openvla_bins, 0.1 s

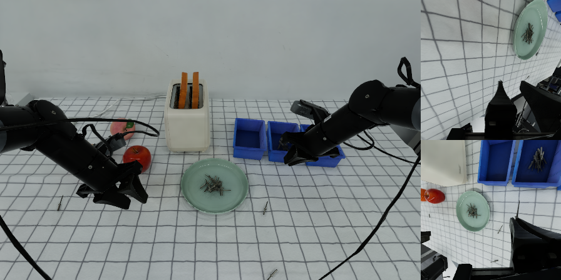R 195 46 550, -39 50 78, 92 25 30, 2. L -159 123 465, 48 68 56, 88 -38 -29, 38. Camera 513, 2 -74 -67

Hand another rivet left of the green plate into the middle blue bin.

135 117 147 133 136 118 0 105 126 133 127 117 135 98
